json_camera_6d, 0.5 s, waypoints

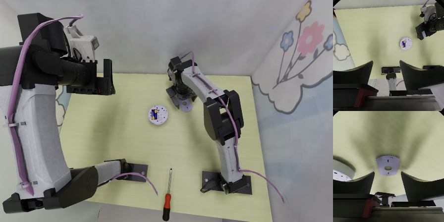R 99 -43 766, 5 35 94, 88 -45 12, 86. L -222 -73 482, 11 -14 98, 99 7 -10, 87. Camera 736, -5 -33 -94
{"right": {"position": [0.099, -0.043, 0.766], "rotation": [-0.465, -0.821, 0.331, 0.884, -0.453, 0.118], "gripper": 0.086}, "left": {"position": [-0.222, -0.073, 0.482], "rotation": [0.059, -0.988, -0.146, 0.993, 0.073, -0.097], "gripper": 0.087}}

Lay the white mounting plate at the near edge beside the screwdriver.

{"right": {"position": [0.099, -0.037, 0.778], "rotation": [-0.457, -0.827, 0.328, 0.888, -0.447, 0.111], "gripper": 0.087}, "left": {"position": [-0.222, -0.073, 0.482], "rotation": [0.059, -0.987, -0.146, 0.993, 0.073, -0.097], "gripper": 0.087}}
